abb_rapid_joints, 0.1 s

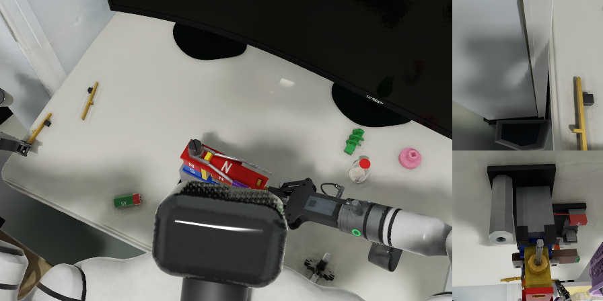R joints -13 109 -90 -115 -97 -79 293, 248 -65 186, 30 81 -50, -94 35 0, 12. L joints -15 -75 109 49 94 49 226, 360 487 15, 35 -7 -93, -31 -95 -4, 4. Camera -44 -20 981, 42 5 -91, 13 -99 0
T_ROB_R: MoveAbsJ [-12.8,109.3,-89.7,-115.1,-96.8,-79.0,293.0], vmax, fine, tool0;
T_ROB_R: g_MoveTo 12.1;
T_ROB_L: MoveAbsJ [-15.0,-74.8,109.4,48.8,94.3,49.4,225.5], vmax, fine, tool0;
T_ROB_L: g_MoveTo 3.7;

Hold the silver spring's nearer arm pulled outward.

T_ROB_R: g_MoveTo 11.6;
T_ROB_L: MoveAbsJ [-14.0,-72.0,109.3,53.6,94.7,50.8,222.0], vmax, fine, tool0;
T_ROB_L: g_MoveTo 0.0;
